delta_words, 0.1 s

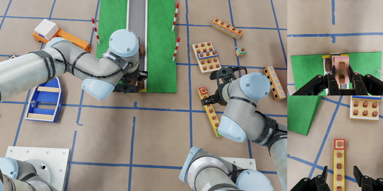R 293 829 332, -7 97 25, 96 0 28, 62. L -43 775 389, 1 99 13, -100 0 6, 31. Camera 900, 1 92 39, 100 -1 0

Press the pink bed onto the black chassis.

R right 0 open 1 L right 9 down 7 away 5 ccw 2 close 31
